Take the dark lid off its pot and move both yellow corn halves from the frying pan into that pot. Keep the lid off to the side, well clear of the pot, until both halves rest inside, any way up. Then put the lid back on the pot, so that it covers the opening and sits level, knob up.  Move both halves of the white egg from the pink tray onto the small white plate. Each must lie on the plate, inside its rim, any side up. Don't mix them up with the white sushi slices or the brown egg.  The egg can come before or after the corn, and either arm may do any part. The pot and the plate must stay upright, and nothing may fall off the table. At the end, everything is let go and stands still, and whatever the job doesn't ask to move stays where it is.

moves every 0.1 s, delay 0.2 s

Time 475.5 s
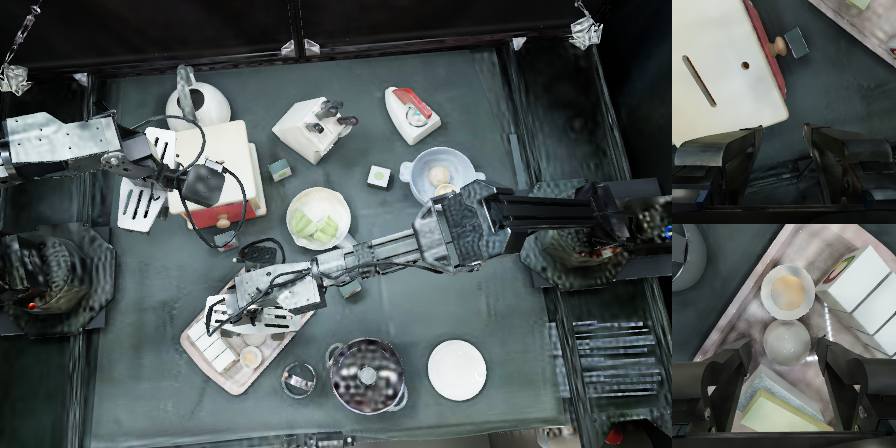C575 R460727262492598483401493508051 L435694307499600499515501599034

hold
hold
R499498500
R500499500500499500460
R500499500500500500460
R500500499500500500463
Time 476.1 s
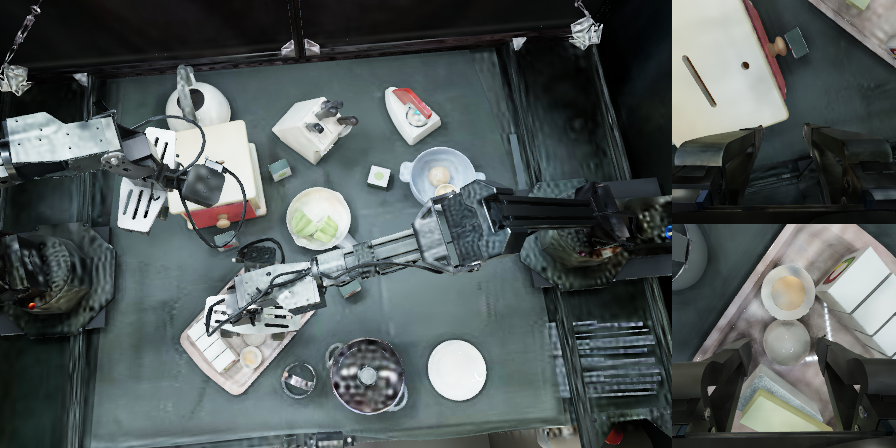C575 R460727261492598483400493507045 L435694307499600499515501599034

R500499500500500500465
R500499500500500500465
R500499500500500500465
R498497499
R495494499
R497491499
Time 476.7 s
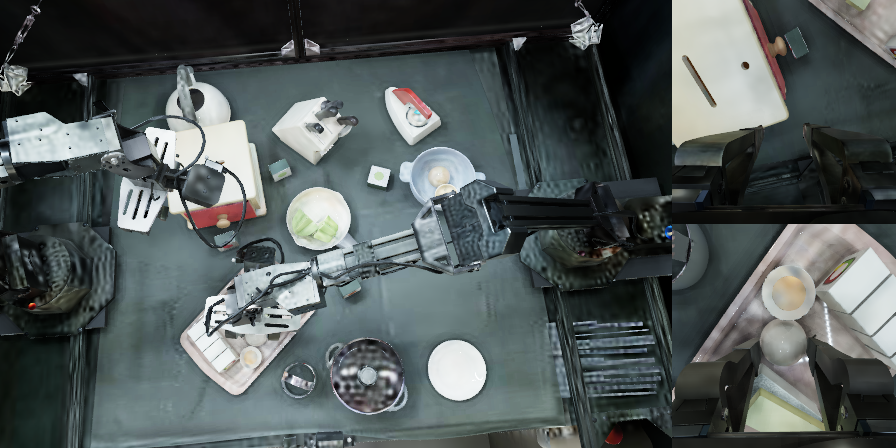C575 R460726261492598483400493507036 L435694307499600499515501599034

R499488500
R500486500
R501484501
R500481501
R500481500
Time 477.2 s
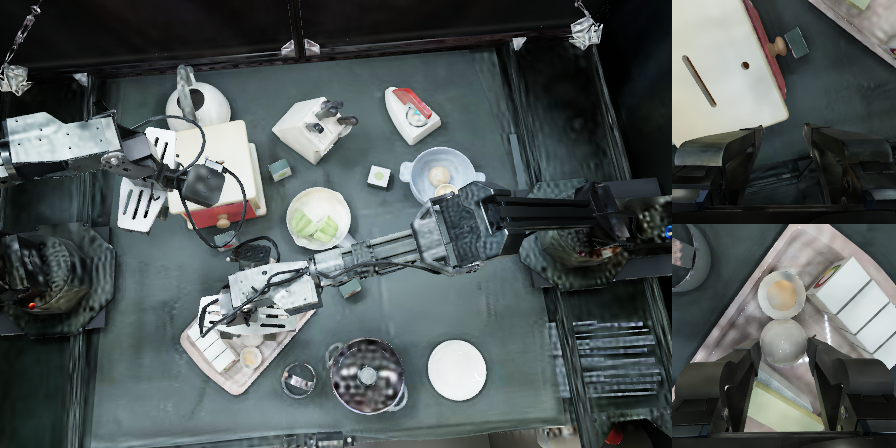C575 R459722261493598483400494506036 L435694307499600499515501599034

R500479501
R501479502
R503475501
R505472501499501503490
R508473501
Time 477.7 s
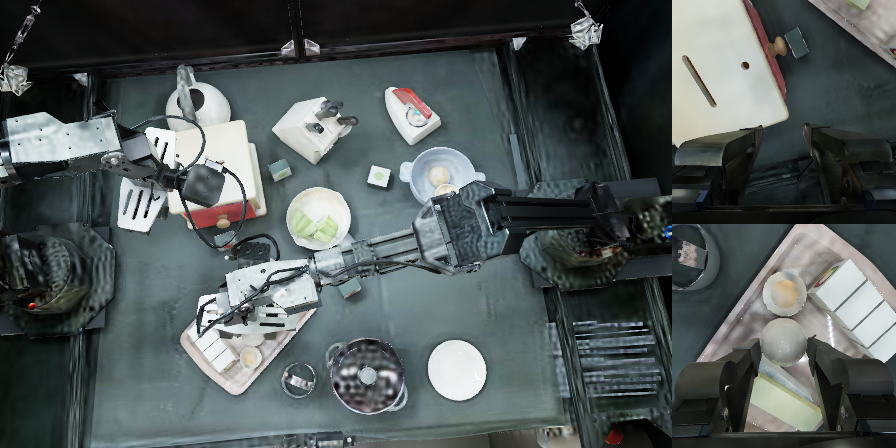C575 R460718261494598484400495505036 L435694307499600499515501599034

R509476501
R509478502
R510483501
R510488502
R510492501
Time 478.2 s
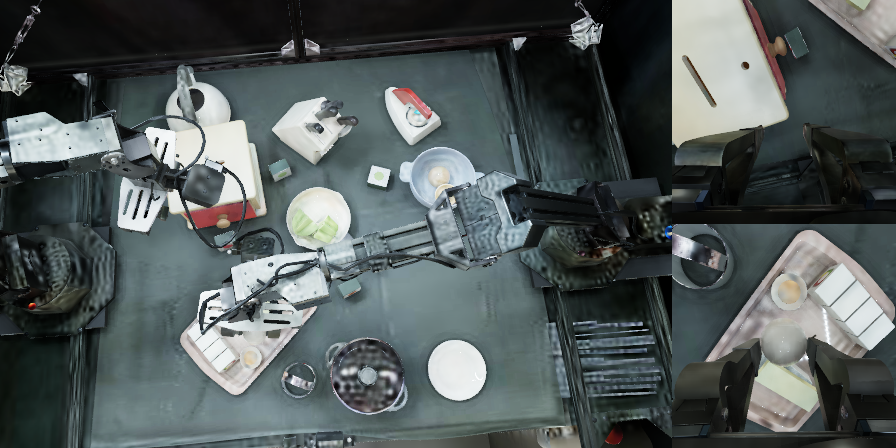C575 R462711261493598483400493505036 L435694307499600499515501599034

R509492501
R508491501
R508493502
R507493501
R506493501
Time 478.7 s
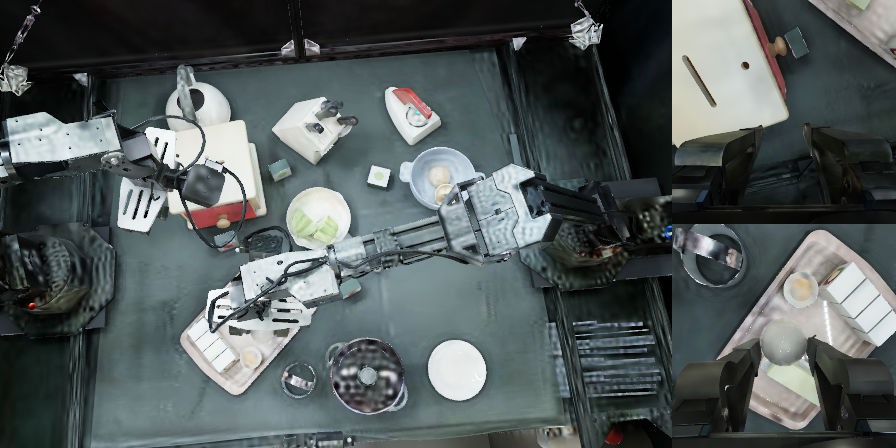C575 R466709262493598483400494506036 L435694307499600499515501599034

R506493500
R506494500
R507494500
R507493501
R507494501
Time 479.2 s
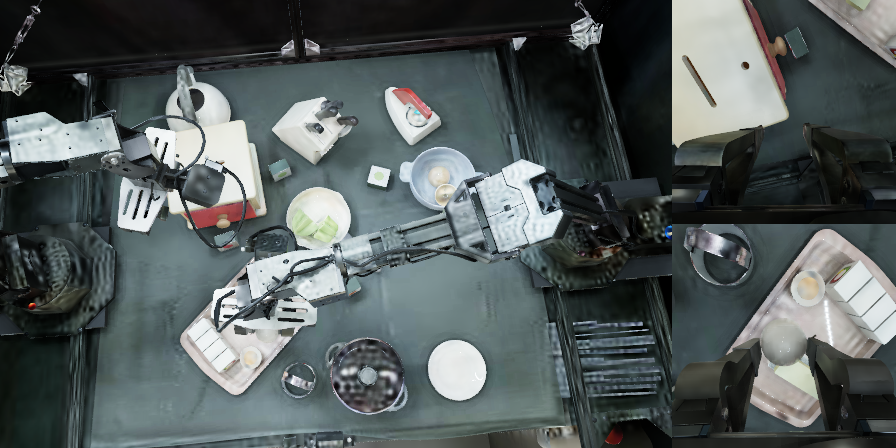C575 R468709262493598483400493506036 L435694307499600499515501599034

R506494501
R506494501
R507494501
R506494501
R505495500
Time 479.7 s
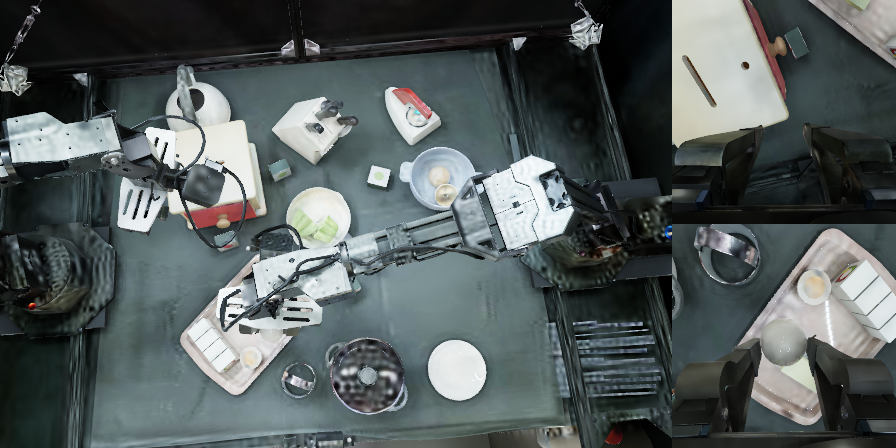C575 R469709262492598483400493506036 L435694307499600499515501599034

R504495500
R502495501
R502494500
R503495501
R502496500
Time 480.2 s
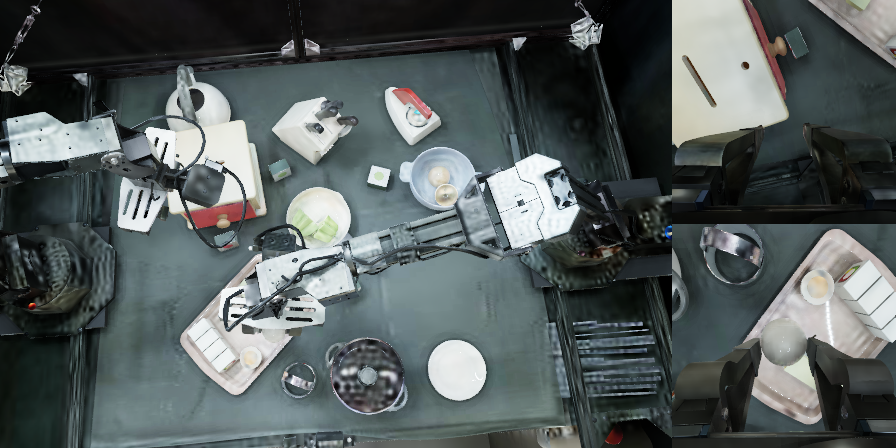C575 R470708262492598483400493506036 L435694307499600499515501599034

R501498501
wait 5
R505498496501499499490
R520494484502496498490
R541488469503492497490
R564482453504487497490
